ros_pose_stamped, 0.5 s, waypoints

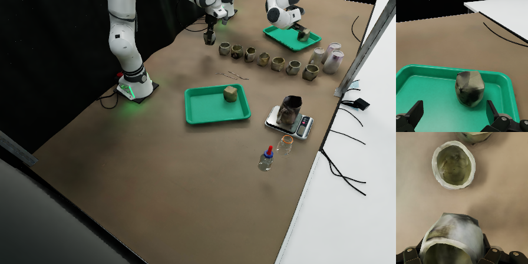R 159 -9 105, -11 -5 -99, 45 -89 0, 74. L 596 354 116, 24 81 -53, 95 -30 -2, 90. Camera 853 -1139 865, -37 48 -79, 84 54 -6
right_pose: {position: {x: 0.1595, y: -0.0089, z: 0.1047}, orientation: {x: 0.970, y: 0.233, z: -0.062, w: 0.013}}
right_gripper: {position: 0.0743}
left_pose: {position: {x: 0.5964, y: 0.3543, z: 0.1160}, orientation: {x: -0.708, y: -0.514, z: -0.383, w: 0.295}}
left_gripper: {position: 0.0899}

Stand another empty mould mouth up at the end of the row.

right_pose: {position: {x: 0.1432, y: 0.0437, z: 0.0803}, orientation: {x: 0.963, y: 0.263, z: -0.066, w: 0.017}}
right_gripper: {position: 0.0342}
left_pose: {position: {x: 0.6389, y: 0.3946, z: 0.0942}, orientation: {x: -0.686, y: -0.526, z: -0.396, w: 0.310}}
left_gripper: {position: 0.0900}
